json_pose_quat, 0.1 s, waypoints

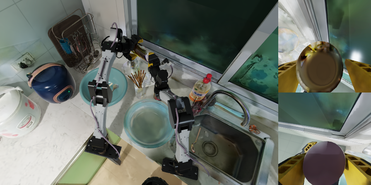R 554 67 265, 82 52 24, 27 3 -96, 69. L 587 153 286, 60 -64 -48, 40 -28 87, 94. Camera -118 -31 981, 49 13 -86, 24 -97 -1
{"right": {"position": [0.554, 0.067, 0.265], "rotation": [0.668, -0.555, 0.265, -0.419], "gripper": 0.069}, "left": {"position": [0.587, 0.153, 0.286], "rotation": [0.484, 0.784, 0.354, 0.163], "gripper": 0.094}}

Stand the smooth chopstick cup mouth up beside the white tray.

{"right": {"position": [0.554, 0.067, 0.261], "rotation": [0.668, -0.558, 0.269, -0.412], "gripper": 0.028}, "left": {"position": [0.590, 0.153, 0.273], "rotation": [0.478, 0.785, 0.362, 0.151]}}
